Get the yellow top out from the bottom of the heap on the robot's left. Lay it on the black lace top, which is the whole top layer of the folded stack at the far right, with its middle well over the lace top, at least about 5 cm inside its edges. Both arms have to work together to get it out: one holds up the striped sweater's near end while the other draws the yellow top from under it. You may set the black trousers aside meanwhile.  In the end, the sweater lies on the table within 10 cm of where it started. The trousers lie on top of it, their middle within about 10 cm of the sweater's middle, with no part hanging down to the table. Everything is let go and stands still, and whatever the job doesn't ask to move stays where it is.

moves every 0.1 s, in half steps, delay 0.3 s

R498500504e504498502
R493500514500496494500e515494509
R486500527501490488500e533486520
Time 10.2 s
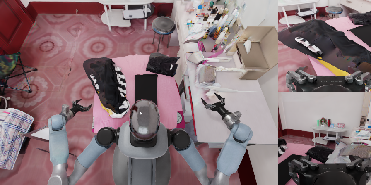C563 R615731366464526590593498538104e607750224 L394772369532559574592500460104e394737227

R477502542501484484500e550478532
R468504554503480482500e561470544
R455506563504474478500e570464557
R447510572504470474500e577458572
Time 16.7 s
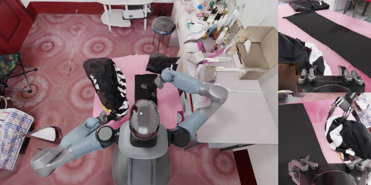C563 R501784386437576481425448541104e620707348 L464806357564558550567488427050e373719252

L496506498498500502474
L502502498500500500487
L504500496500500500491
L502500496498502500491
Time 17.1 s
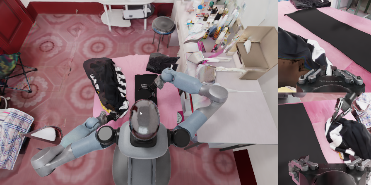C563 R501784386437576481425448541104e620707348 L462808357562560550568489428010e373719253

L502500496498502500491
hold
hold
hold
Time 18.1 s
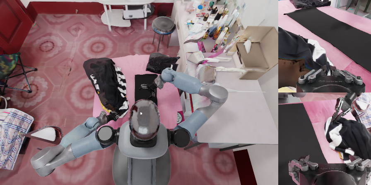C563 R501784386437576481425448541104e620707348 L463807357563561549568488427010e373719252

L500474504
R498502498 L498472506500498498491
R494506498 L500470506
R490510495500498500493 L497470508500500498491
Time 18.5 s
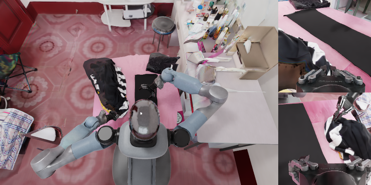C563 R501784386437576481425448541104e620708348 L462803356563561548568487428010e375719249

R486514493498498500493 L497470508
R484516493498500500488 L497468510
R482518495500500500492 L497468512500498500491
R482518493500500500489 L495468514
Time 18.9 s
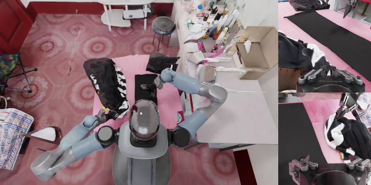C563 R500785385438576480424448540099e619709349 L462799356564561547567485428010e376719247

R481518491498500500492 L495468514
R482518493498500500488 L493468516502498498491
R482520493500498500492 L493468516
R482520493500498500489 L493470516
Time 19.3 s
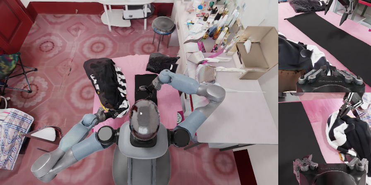C563 R497788384438576480425448541087e617710351 L462794357564562546567484428010e377719245

R482518493500500500492 L491470515
R482518493500500500489 L491470517502498498491
R483518491498500500492 L491470517e498492504
R481518491498500500489 L491470517e495486508
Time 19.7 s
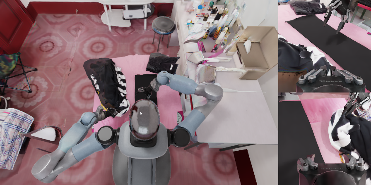C563 R493792383438576480424448540073e615711353 L462789358565561546567482428010e378720244

R482518493500500500492 L489474517
R482518493500498500488 L487474517500498500491
R483518491498498502492 L487474517
R482516493500500502491 L489472519e495488510
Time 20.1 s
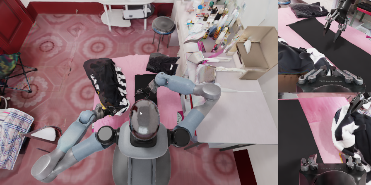C563 R490796382438576480424449540061e613713355 L461784360565561545567481428010e377719245

R486516497500500500495 L489472519e493484512
R486512493 L489474519502500500491
R486510495 L487474517
R490508497 L487474519500498500491
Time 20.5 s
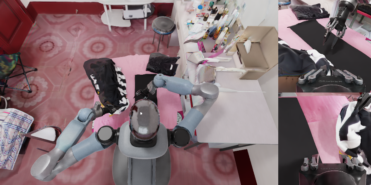C563 R487798381438576480424448540052e612714357 L460780362566561545567480428010e377718246

R488508497 L488472521
R490510497 L488472521e495488512
R488510495 L488472521e495482510
R490508497 L487476519500498498491
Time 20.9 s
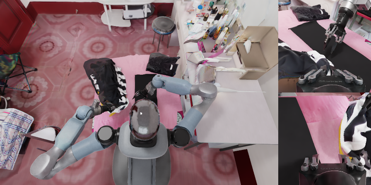C563 R485800380438576480424448540052e610715358 L459776364566561544567479429010e376717248

R490506497 L487476519
R492506497 L487474519
R494506498 L489474519
R496504498 L491478517e495490508
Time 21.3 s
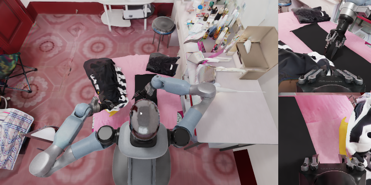C563 R484801380438576480424448540052e609716359 L457772366566561543567477429010e374716250

R496502500 L491482515e497486508
L491486513
L491486513500498500491
L491486513
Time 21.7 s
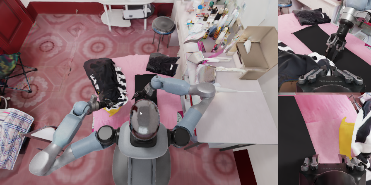C563 R484802380438576479424449540052e609716359 L456769367566561543567478429010e374716251

L491484513
L491484513
L493488514
L493490512
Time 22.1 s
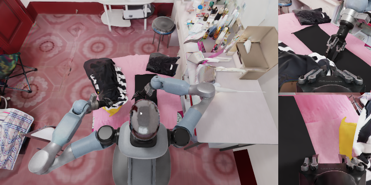C563 R483802380438576479424448540052e609716359 L456768368566562542567477429010e373715252

L493492510
L493492510
L493492510
L493492510
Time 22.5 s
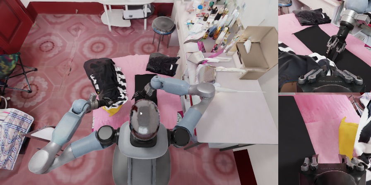C563 R483802380438576479424448540052e609716359 L456767369566562542567477429010e373715253

L495494508
L496496506
L498498504
hold
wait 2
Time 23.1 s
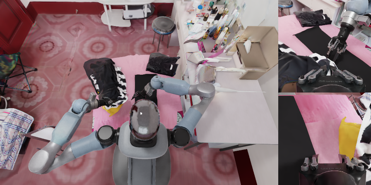C563 R483802380438576479424448540052e608717359 L455766369566561543567477429010e373716253

hold
R490502495
R481506491
R465508484
R453512479
R444514472500496502500
R440516472
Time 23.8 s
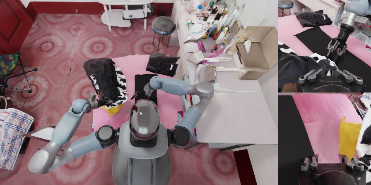C563 R479804378438576480424449540052e605718362 L455766370566561544567478429010e373716253

R438516474
R440516476500498500500
R463508483
R469506488
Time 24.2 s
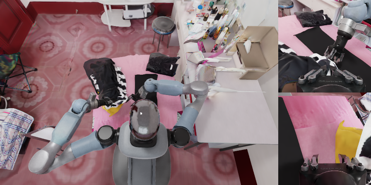C563 R467807373438576479423449539052e598720366 L455766370566561544567478429010e373716253

R467508490
R465508484
R473508490
R476508494
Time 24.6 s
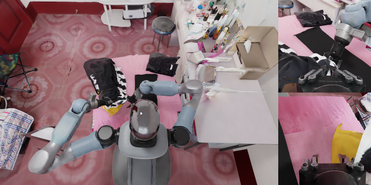C563 R461809370439576478423449538052e592722369 L455766370566561544567478429010e373716253

R480508493
R484506495
R488506499
R492506499
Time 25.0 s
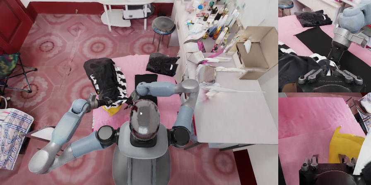C563 R456811368439576478423449538052e587723371 L455766370566561544567478429010e373716253

R494508500
R492508499
R496506500
R498506502
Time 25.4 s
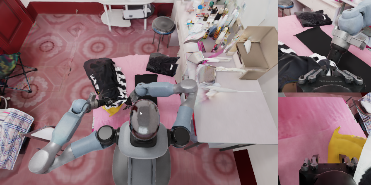C563 R454812368438576478423448538052e586724371 L455766370566561544567478429010e373716253

R498510502
R500510502500500500460
R502510500500500500460
R504506498500500500460
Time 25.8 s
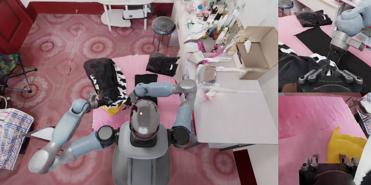C563 R453812368438575478424448538052e585725372 L455766370566561544567478429010e373716253

R504504498500500498478
R504504498500500498479
R504504498498500498479
R504504498498500498480
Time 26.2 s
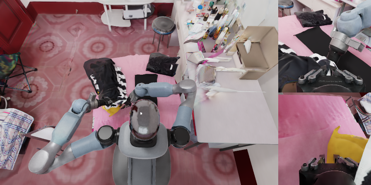C563 R453813368438575479424448538022e585725372 L455766370566561544567478429010e373716253

R504504498
R504504498
R504504498
R504504498
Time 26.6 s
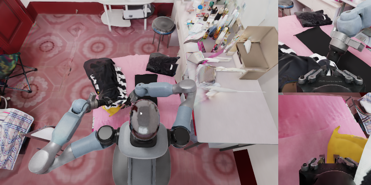C563 R453813368438575478423448538022e585725372 L455766370566561544567478429010e373716253

R502504498
R502504498
R502504498
R502504498
R502504498
R502504498
R502504498
R502504498
R502504498
R504502498
R504500498
R506498498
R506498496
R504500498500500500485
R502500498502500502492
R502500498502500502492
R500502498500500500492
hold
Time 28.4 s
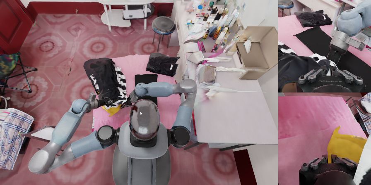C563 R454812368438576478423448538010e585725372 L455766370566561544567478429010e373716253

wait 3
R500500500500500500514
R500500500500500500507
R498500500500500500505
R494498502
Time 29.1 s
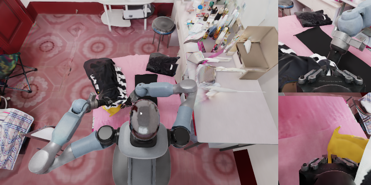C563 R454812367439576478423449538014e586725371 L455766370566561544567478429010e373716253

R494498502
R494498502
R494500502
R492502499
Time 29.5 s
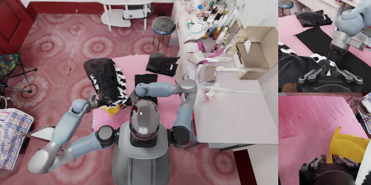C563 R455813367439576478423449538017e585725371 L455766370566561544567478429010e373716253

R492502499
R490504499
R490504499500500502484
R492504499500500502484
R498502500500500502490
R500498500500500502492
R500496500500500502492
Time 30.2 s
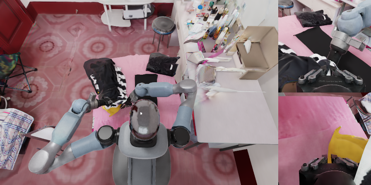C563 R454812367439576478423449538010e585725372 L455766370566561544567478429010e373716253

R500496500500500500492
hold
hold
hold
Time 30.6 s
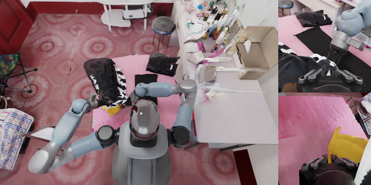C563 R454812367439576478423449538010e585725371 L455766370566561544567478429010e373716253

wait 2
R498498500500500502514
R498498500500500502505
hold
R496496502
R496496502
